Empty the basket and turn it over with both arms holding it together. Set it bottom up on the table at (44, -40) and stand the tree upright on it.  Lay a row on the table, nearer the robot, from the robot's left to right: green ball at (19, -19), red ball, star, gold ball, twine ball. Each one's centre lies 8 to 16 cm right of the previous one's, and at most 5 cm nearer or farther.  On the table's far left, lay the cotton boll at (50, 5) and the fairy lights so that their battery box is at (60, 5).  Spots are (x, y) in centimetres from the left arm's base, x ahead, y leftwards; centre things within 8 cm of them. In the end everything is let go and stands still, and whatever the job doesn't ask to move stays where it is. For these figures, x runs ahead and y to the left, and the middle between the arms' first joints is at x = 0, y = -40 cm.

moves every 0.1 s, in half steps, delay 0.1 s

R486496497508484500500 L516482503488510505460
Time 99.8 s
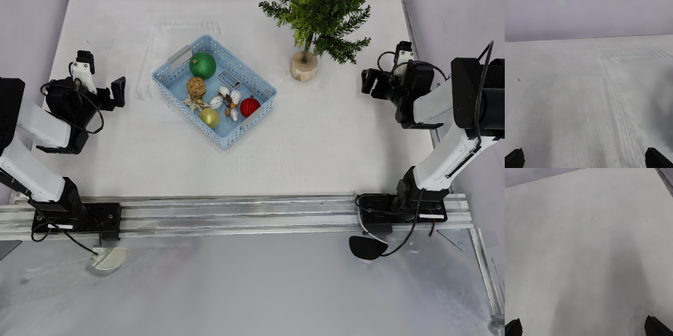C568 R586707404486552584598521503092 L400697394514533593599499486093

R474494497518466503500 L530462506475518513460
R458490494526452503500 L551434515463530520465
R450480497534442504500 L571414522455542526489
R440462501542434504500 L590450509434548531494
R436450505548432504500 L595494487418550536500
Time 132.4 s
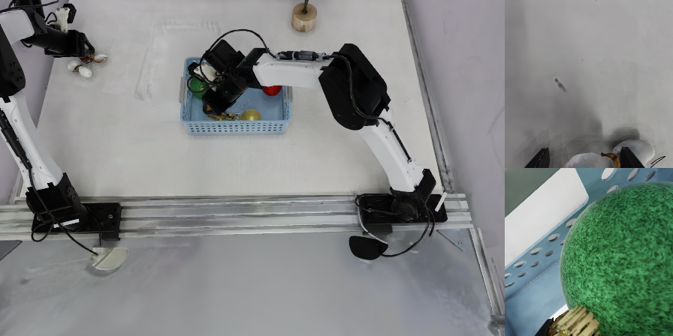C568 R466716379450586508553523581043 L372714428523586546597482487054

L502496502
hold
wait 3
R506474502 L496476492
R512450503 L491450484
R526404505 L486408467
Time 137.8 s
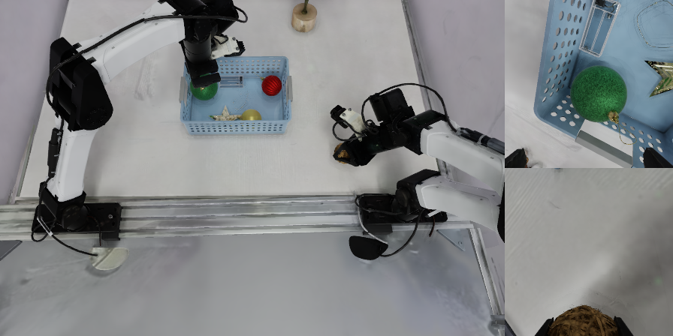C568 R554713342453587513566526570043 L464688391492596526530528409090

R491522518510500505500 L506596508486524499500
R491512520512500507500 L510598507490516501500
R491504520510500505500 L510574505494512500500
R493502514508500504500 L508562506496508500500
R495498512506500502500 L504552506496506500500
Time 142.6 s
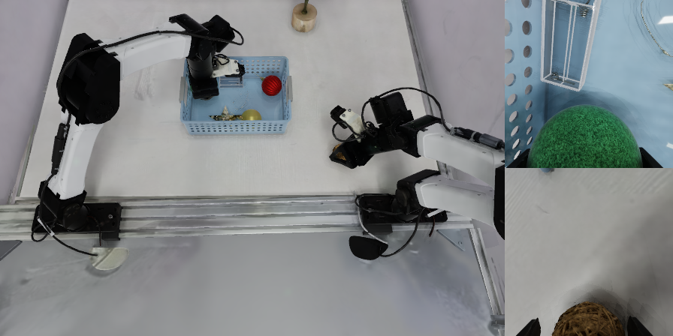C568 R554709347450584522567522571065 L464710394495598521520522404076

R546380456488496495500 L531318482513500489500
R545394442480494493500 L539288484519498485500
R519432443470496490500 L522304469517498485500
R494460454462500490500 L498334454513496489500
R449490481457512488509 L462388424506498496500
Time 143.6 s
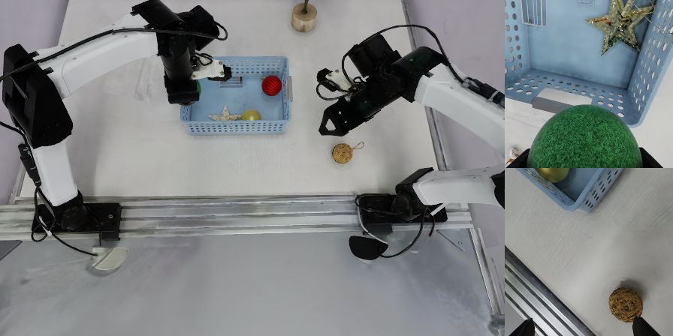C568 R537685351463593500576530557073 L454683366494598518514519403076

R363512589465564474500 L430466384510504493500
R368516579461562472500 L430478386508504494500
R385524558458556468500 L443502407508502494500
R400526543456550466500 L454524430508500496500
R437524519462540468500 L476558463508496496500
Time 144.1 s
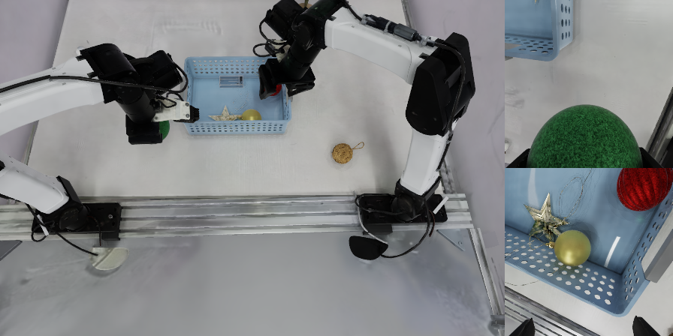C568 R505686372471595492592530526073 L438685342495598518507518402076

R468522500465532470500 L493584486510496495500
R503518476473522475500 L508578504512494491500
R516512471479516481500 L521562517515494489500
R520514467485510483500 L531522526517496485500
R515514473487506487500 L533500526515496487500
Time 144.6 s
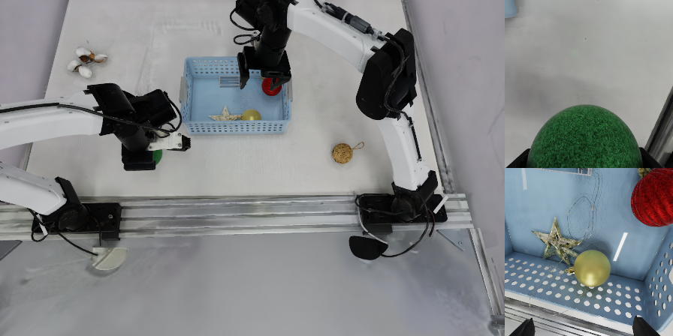C568 R499687375477596485596525512073 L434702338494599516508516402076

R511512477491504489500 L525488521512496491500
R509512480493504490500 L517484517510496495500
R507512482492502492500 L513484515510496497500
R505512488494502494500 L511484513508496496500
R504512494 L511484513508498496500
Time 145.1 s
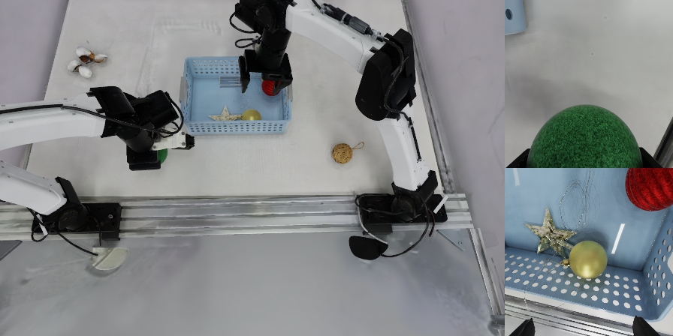C568 R500687372480596482597522510073 L436702339496598518509519402076

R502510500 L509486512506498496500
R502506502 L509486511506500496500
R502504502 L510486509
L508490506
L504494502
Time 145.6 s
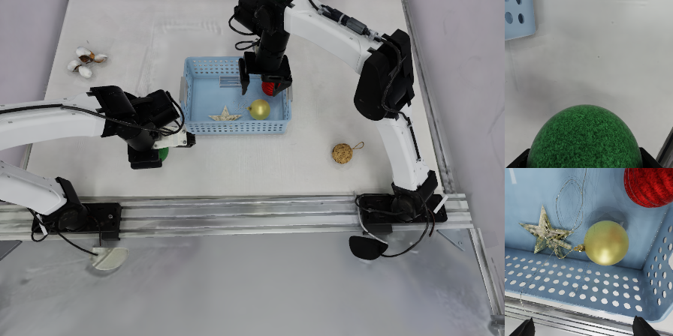C568 R500688372480596481597521509073 L437701340497598521510521403076

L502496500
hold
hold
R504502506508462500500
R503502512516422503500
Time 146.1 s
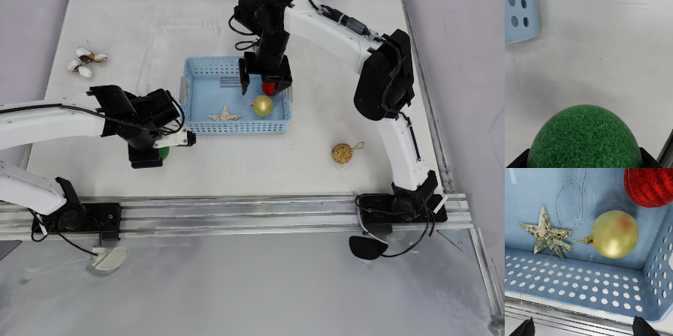C568 R500688372481596481597521510073 L437700340497598521510521403076

R505502520522390503500
R509500522526370503500
R513496521528360503500
R517494517530356504500
R515494517530354504500
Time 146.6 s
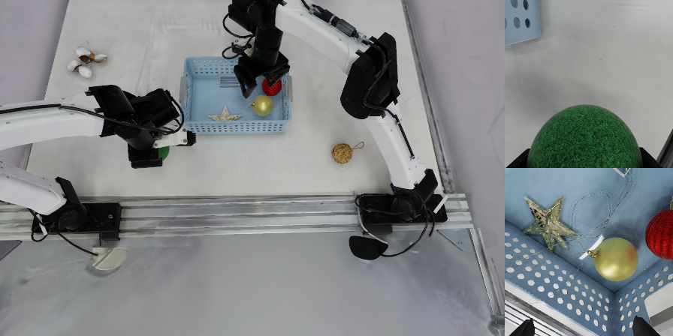C568 R500690375489598483568520570073 L438700340498598521510522403076

R513494519530352504500
R507494522530350504500
R505496522530350504500
R505498524530350504500
R503498524532350504500
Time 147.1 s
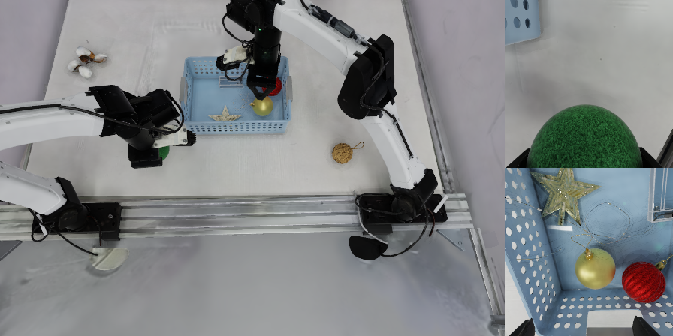C568 R503690377497599490501510599073 L438700340498598521510522403076

R501494520526388503500
R495480516522426507500
R487460515519460511500
R489456511515476511500
R492458506514486509500
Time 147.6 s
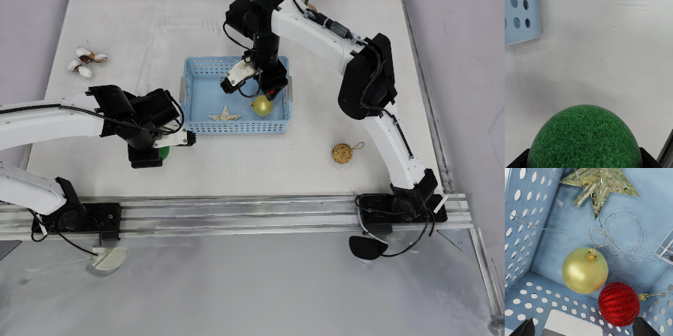C568 R505695379501600494451506587073 L438700340498598521510522403076

R494458506512490509500
R494462504510494509500
R496474502506496506500
R498492502
R500508500
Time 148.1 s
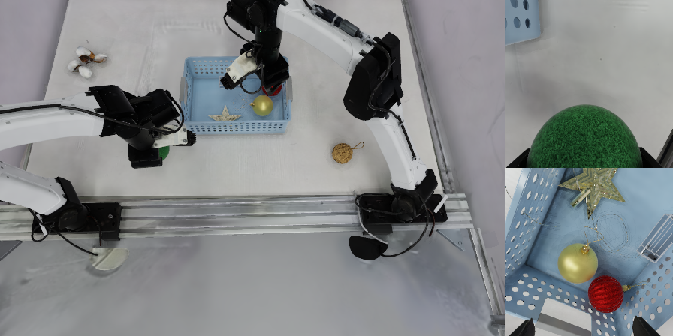C568 R504688380496600500446498584073 L438700340498598521510522403076

R500514500
R500514500
R500512500
R502512500
R502512500
R502512500
R502512500
R502512500
R502512500
R502510500
R500506498
hold
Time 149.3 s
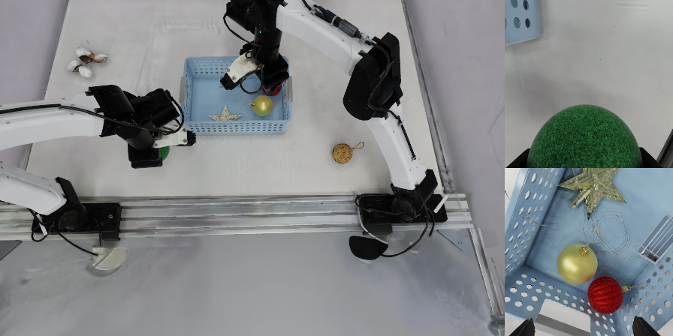C568 R504690380497600499446499584073 L438700340498598521510522403076

hold
hold
R500520498494502492500 L498520500
R500540494487502485500 L498538500
R498568494485502481500 L498552500
R503580488485502481500 L494562498
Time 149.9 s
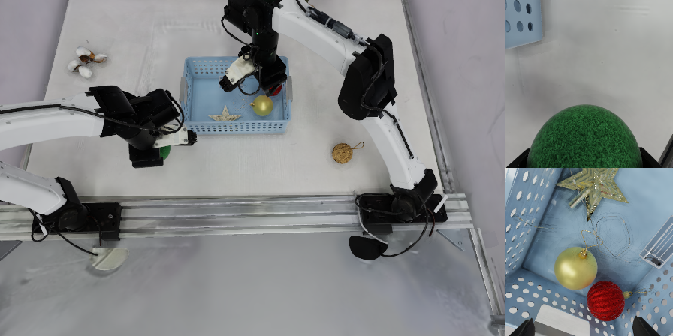C568 R503694381500600497446503584073 L438701341499597522510522403076

R507552484491502488500 L494552498
R505540486494500492500 L496546500
R498536492 L498540500
R494540496500500498500 L494542498
R494532498 L490538495
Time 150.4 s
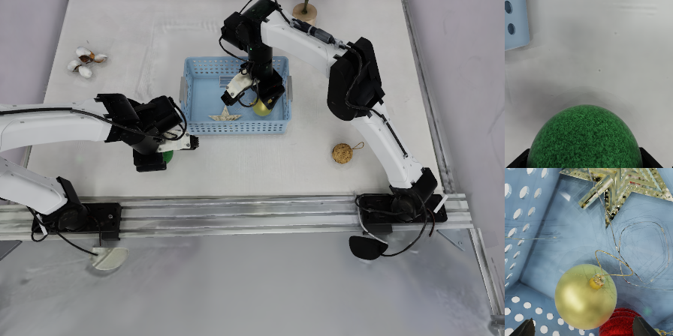C568 R505708378509599488447515584073 L439708341499597522510522403076

R490524501 L490530495
R492524500 L490524495
R494524500 L490522495
R494518500 L488522493498498506500
R492512502 L486522493496498506500
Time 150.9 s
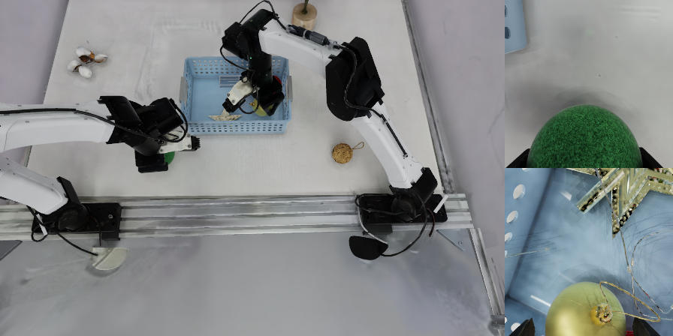C568 R505713378510599488447515583073 L439709341500597523510523403076

R492512500 L486520493498498506500
R494512498 L492512496
R494512500 L496504500
R492504500
R492498502
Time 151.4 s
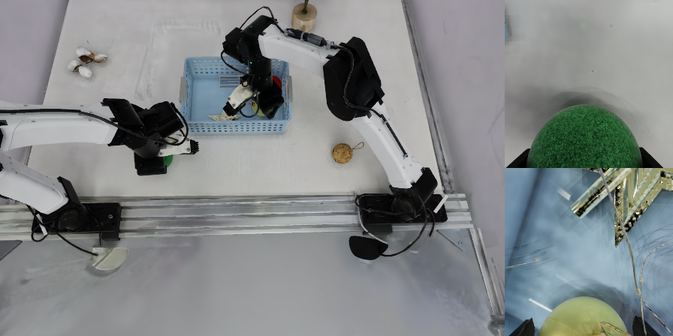C568 R505717378509599488447515583073 L438711340497598521510521403076

R492494500
R494494498
R496494498
R496494498
R496494498
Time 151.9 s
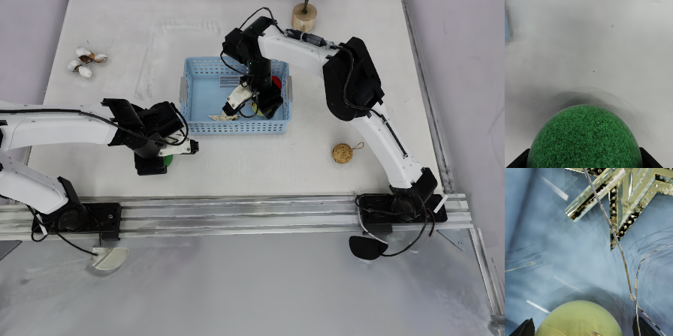C568 R505717378509599489447514584073 L437711340497598521510522403076

R498492500502502500494 L500500500500500500515
R498492502502502500494 L500500500500500500515
R500494502502500500488 L500500500500500500512
R500494502502500500488
R500494502500500500488 L502496500
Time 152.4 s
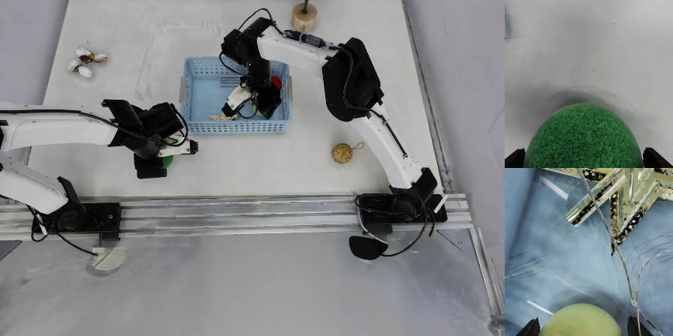C568 R505717378509599489447514584062 L437712340497598522510522403089

R500494502500500502488 L502496500
R500494502500500502488
R500494502500500502494
R500494502500500502494
R500494500500500502494
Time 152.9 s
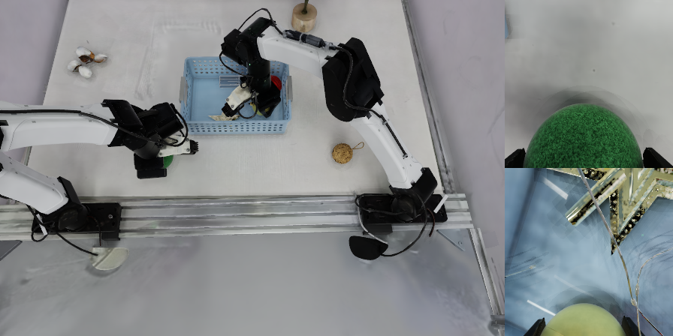C568 R505717378509599489447514584056 L437712340497598522510522403089

R500494500500500502504
R500494500
R498494500
R498494500
R500494500
R500494500
R500494500 L502496500
R500496500 L504498502
L504498502
hold
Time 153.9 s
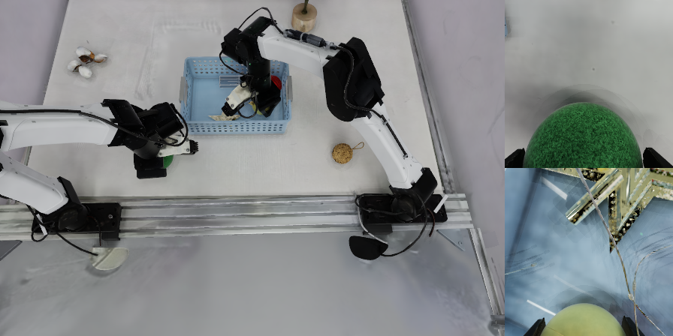C568 R504716378509599490447513584056 L437712340497598522510522403089

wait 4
R496478504504500504500
R492456506508500508500
R484410509515500517500 L500478498
R479372513521500523500 L500456494
R475350515525500529500 L501432490
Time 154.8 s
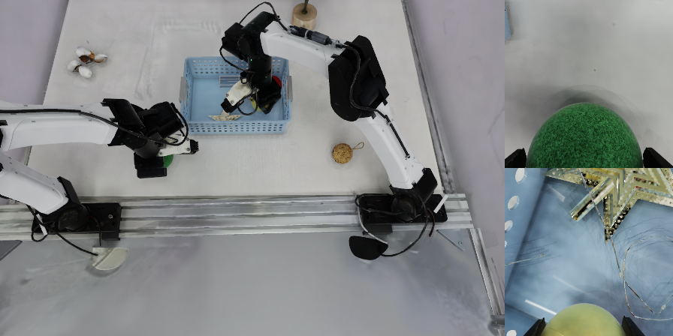C568 R503710378504600493447508584056 L437711340497598522510522403089

R473344513525500529500 L499418486
R482370501521500525500 L491416482
R488396491517500521500 L485420479496500506500
R512440463506506506500 L487424483494498508500
R527472439494510496500 L493426490494498508500
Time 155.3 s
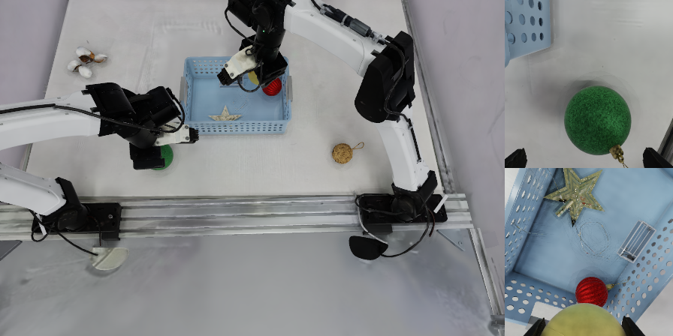C568 R502682380486599509448485584056 L440693340500597524510524403089

R547500408487516487500 L507442510498480500500
R566516385481522481500 L519462525502462496500
R583518370479526479500 L528490541502450492500
R583510368481530481500 L533506554504446492500
R580512376481532481500 L539510564509444488500
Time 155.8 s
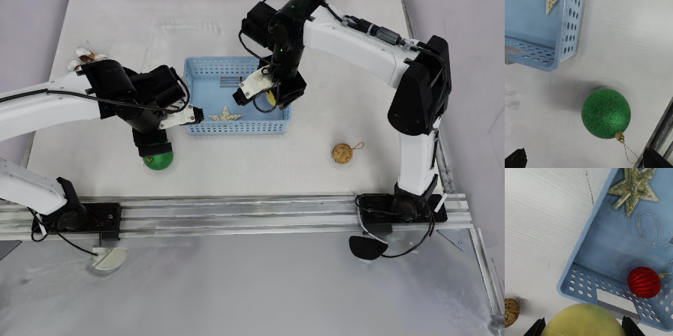C568 R514682361496600500454498589056 L446684344501597525524524406089

R576522380479532481500 L544506572513444485500
R561548403481526481500 L552504577515444481500
R548570422485522483500 L554502581517444481500
R524598453491516489500 L554504581517442481500
R503618476496510496500 L554504583517442481500
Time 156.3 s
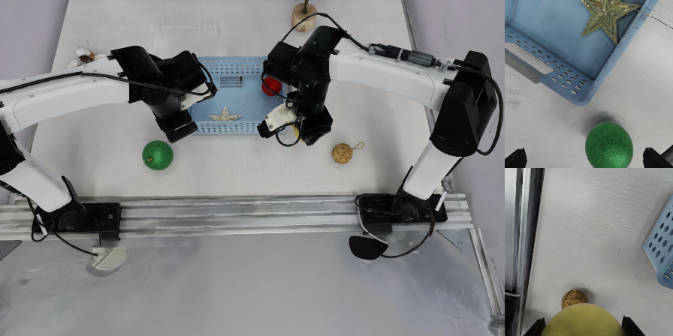C568 R531689339508599488468514594056 L455686356499596529556525421089

R484608497502508502500 L552504583517442481500
R474594507504504504500 L550504583517442481500
R469562510504502506500 L548504583517442481500
R476544507 L548504581517442483500
R482530501 L548504581517442483500
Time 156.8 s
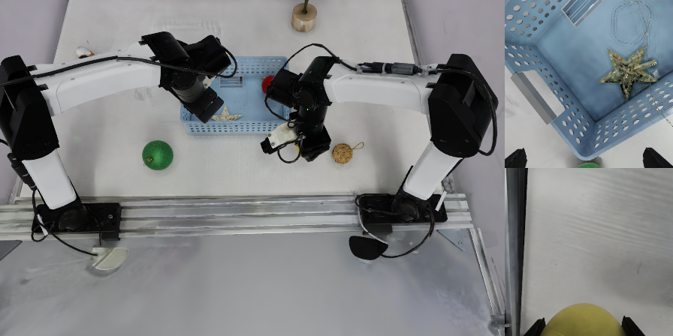C568 R530702339505599489470512595056 L466687370499593536580522444089

R488524499 L544504580517442483500
R494524496496502494500 L538506578515442485500
R496524496496502494500 L532508576513442487500
R496522496496502494500 L530508576513442489500
R498514498 L528512574513442489500
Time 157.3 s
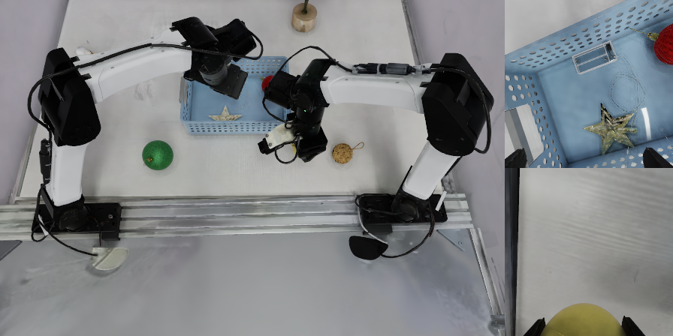C568 R529704339505599489471512595056 L478686382499591542594515470089

R498504498 L519512561510448493500
L509512553508454496500
L490510532504466500500
L479508519504478504500
L472508509502486508500
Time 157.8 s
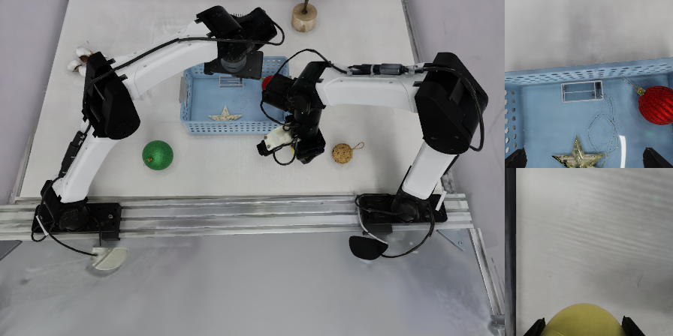C568 R529705338506599488471513595056 L485688392495589545600508496089

L476506509502490508500
L478506509502492506500
L481504511504494506500
L485506511504496506500
L488506507
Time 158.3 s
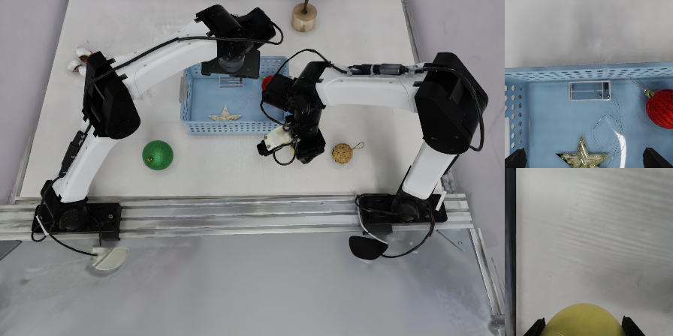C568 R529705338506599488471513595056 L483687393492588546600509500089

L494508502
L496510500
L498510498
L498510498
L500510496
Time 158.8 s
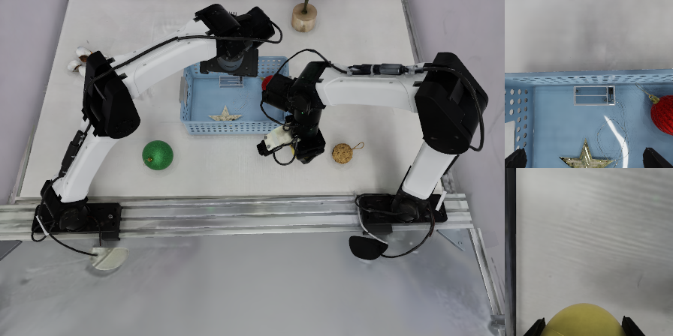C568 R529705338506599488471513595056 L482687393491588547599510500089

L500508498
L500504498
hold
hold
hold
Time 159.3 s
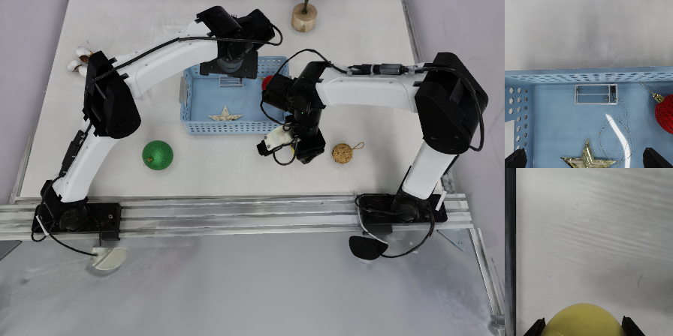C568 R529705338506599488471513595056 L482689393490588546599512500089

L502496500
hold
L502498500
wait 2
L502496500
L502496500
R498518502 L503516510498500494500
R500536500 L505536522497498488500
R502546500 L506560534495498484500
R508556496 L510570543495498478500
R512554493496498494500 L518568545497500476500
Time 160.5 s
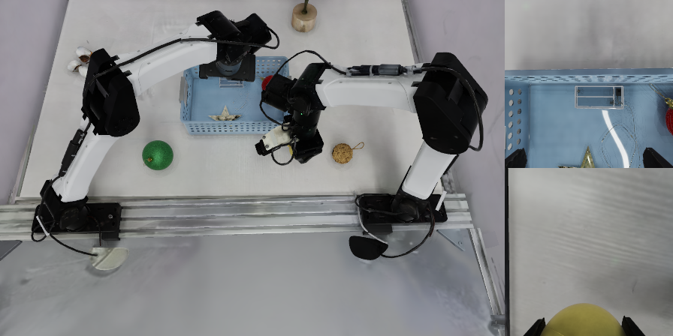C568 R528708339504599489471511595056 L479697396490590543600509503089

R510552495498498494500 L522570539499502480500
R510546495 L528564534501504484500
R512544493 L527564525501506490500
R514536493498500494500 L521552517498506492500
R516530493496500494500 L515544515498504494500
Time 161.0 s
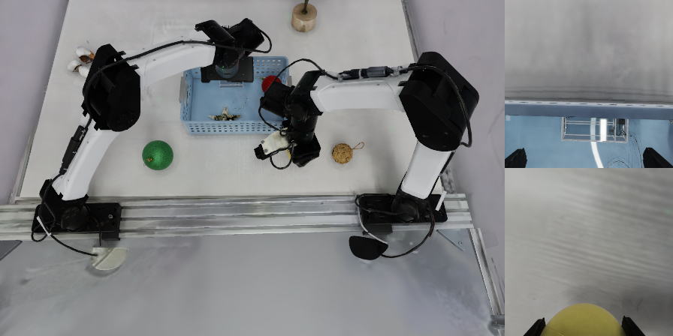C568 R527713339504599489471511595056 L481709401496590543600503503089

R516524493496500494500 L513536515500504494500
R518522491496500494500 L511532515
R520522491496500492500 L509532511
R520522491496500492500 L508532508
R516518491496500494500 L508530508
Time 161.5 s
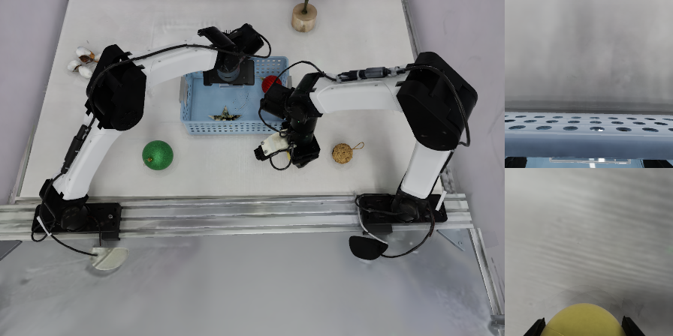C568 R528715339504599489471512595056 L481713403497590544600501503089

R512510495 L508530508
R504504500 L508532508
R500498502 L506528506
L506522504
L506516502
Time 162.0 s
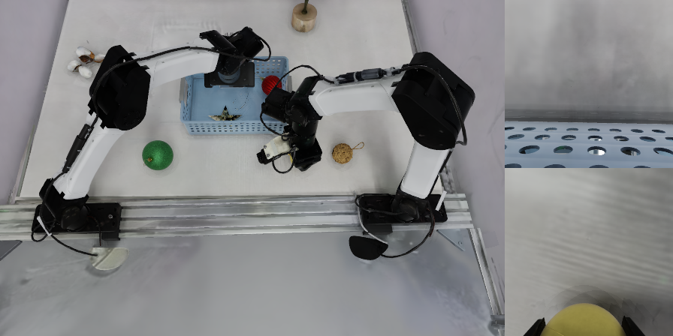C568 R529717338506599488471513595056 L481716404497590544600501503089

L506512502
L506512502
L504512500
L502510500
R500498502500500500516 L502504500498500500494
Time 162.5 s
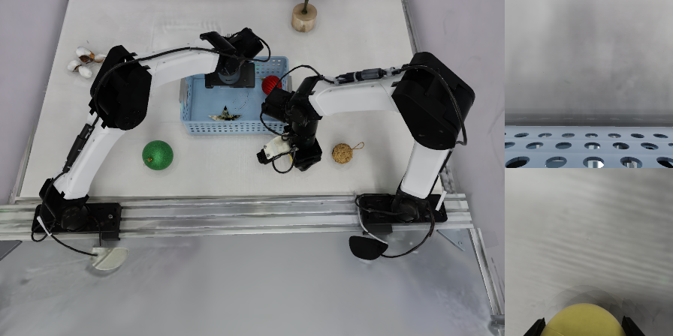C568 R529717338506599488471513595056 L482717404499590543600501502089

R500498502500500500516 L502498500498500500494
R498498502500500500513 L502496500500500500488
L502494502500500500488
L500492502500500500488
L500492502500500500488
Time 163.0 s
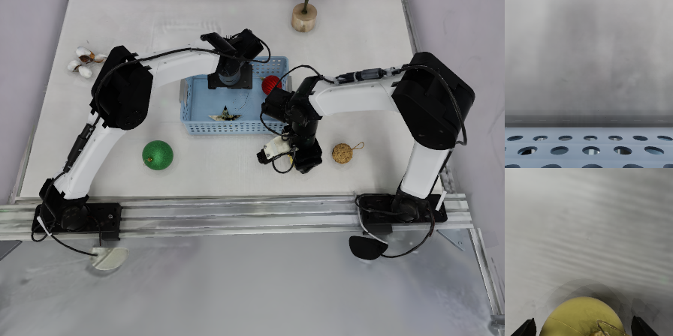C568 R529717338506599488471513595071 L482718404499591542600501502072

L500492502500500500488
L502494502500500500488
L502494502502500500494
L500496500502500500494
L500500500500500500494
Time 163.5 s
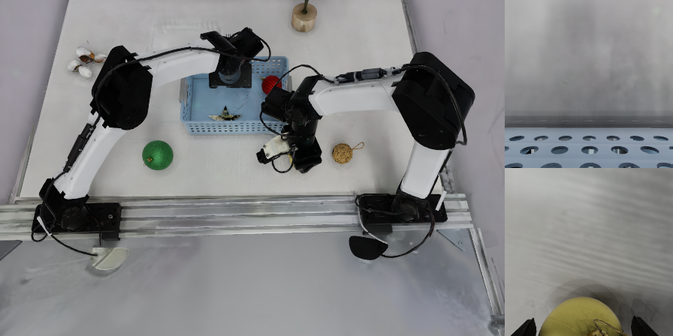C568 R529716338506599488471513595071 L482718405499591542600500502070

L500500500500500500504
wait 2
R502478500 L500474494
R502454502 L501448490502500498500
R502424504 L503398482
R504404502 L509346478508500494500
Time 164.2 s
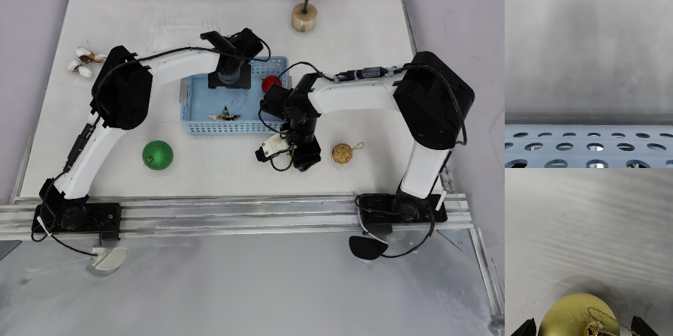C568 R527713339506599488471513595071 L481718403496592540600503502070

R508388500 L513302479511498489500
R512382497 L515278473515498487500
R510386503 L493306474513498489500
R506396508 L467352474508496494500
R489420523494514500494 L417414484502492500500
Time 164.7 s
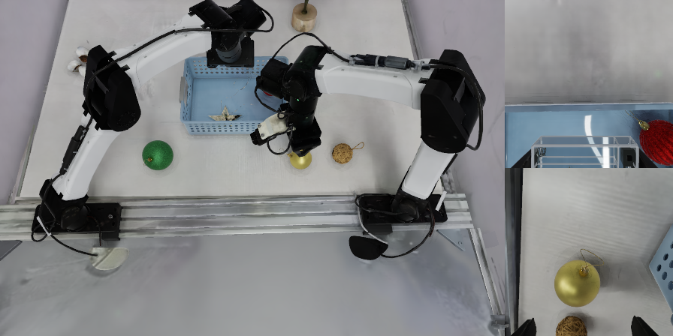C568 R524693342503599490471511595071 L483688402503589545600497500070

R474446537490528503494 L386450500500490502500
R462482546486538503488 L347470516502490502500
R451502550482544503488 L336466536506490496500
R441506551484546507488 L339464546512492491500
R435502553485546511488 L351462550515496489500
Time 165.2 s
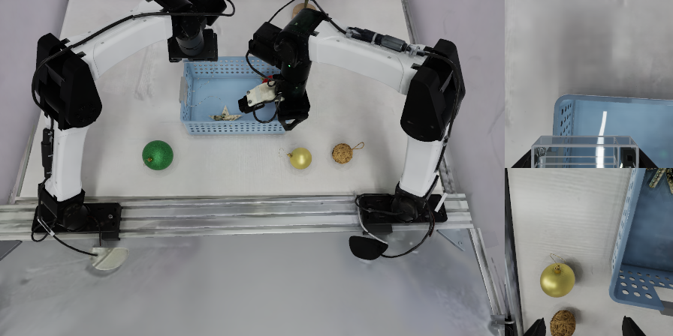C568 R515687354496599486489513598053 L453686403493591540599503510070

R431498555485546511488 L361472559514500491500
R429498554485548513488 L364484565512502493500
R429500556485548513488 L368494577512502495500
R433502555483548511488 L368502581510502495500
R442500545486544509488 L375504592510502495500
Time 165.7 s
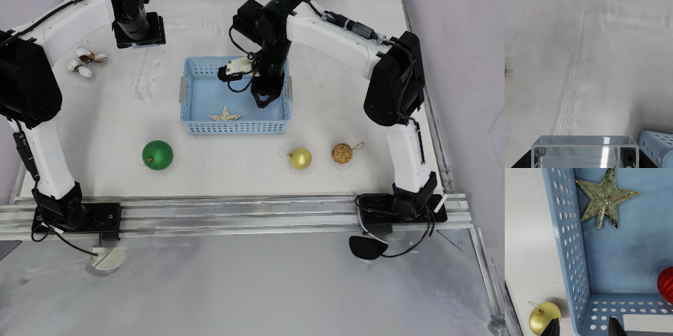C568 R501687367485598484510517598034 L424685414492590542599501516070

R450498535486538509492 L381516600508504496500
R473498513488526503500 L388528612508504496500
R488496499490518501500 L392532621508504496500
R496496492492510502500 L392532619508504496500
R499496490494508502500 L390530618510502499500
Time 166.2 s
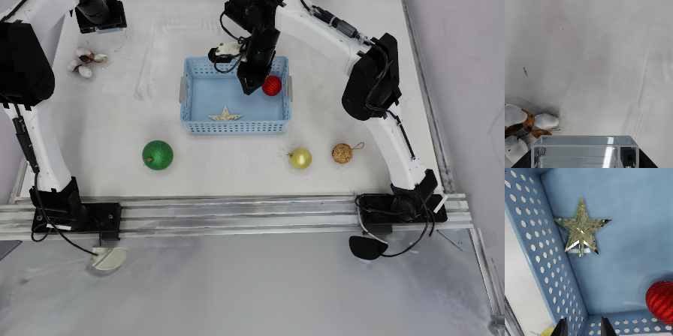C568 R494688374479596483526523594024 L393692434490590543598501522070

R498496492496506502500 L399548601508502498500
R498496494496504502500 L406568581504502498500
R500498494 L433572555500502498500
R500498494 L456562542
R502498496 L485530527504504498500
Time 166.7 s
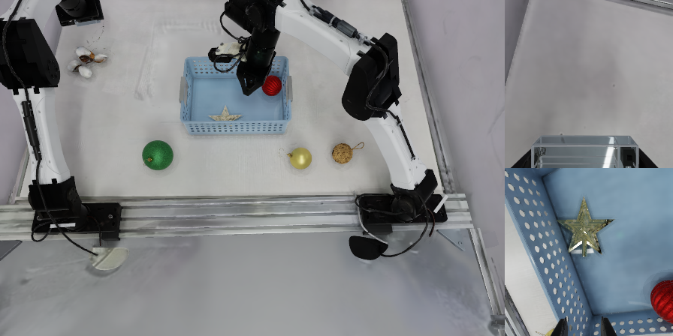C568 R494688373478596481528525593024 L374705448488589543597501526070

R500494500 L499500520508504496500
R498492502 L511480519510506497500
R500492502 L511478521510504497500
R500492502 L511478521510504497500
R500492502 L511476521510504499500
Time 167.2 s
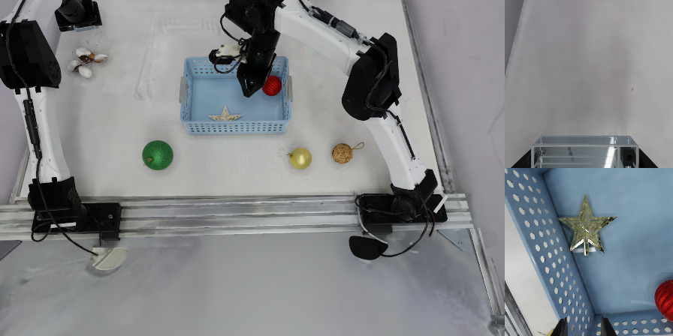C568 R494689372479596480529526592024 L371709449488590542597501525070

R498492502 L509482516510502499500
R498492502 L507488512506502498500
R498492502 L506490508
R498492502 L506492502
R498494502 L504494502
